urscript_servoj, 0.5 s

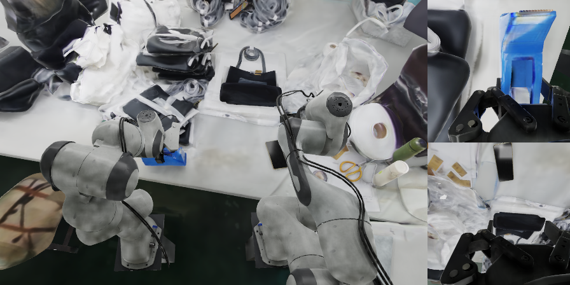R joints -5 -60 -6 -161 -2 126 -9, 351 -357 387, 43 1 -90, 0 100 0, 87. L joints 28 -8 -46 -162 -15 156 -93, 351 218 87, -1 -1 -100, -100 3 1, 66. Camera -186 -25 1231, 47 -1 -88, -2 -100 0
servoj([-0.0863, -1.0495, -0.1041, -2.8046, -0.0370, 2.2078, -0.1588]) # right
rq_move(0) # right
servoj([0.4941, -0.1466, -0.7943, -2.8340, -0.2584, 2.7228, -1.6174]) # left
rq_move(63) # left

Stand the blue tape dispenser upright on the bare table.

servoj([-0.0717, -0.6749, -0.1352, -2.8464, -0.0742, 2.3662, -0.2484]) # right
servoj([0.4722, -0.0549, -0.9989, -2.6410, -0.0765, 2.6181, -1.9451]) # left
rq_move(180) # left
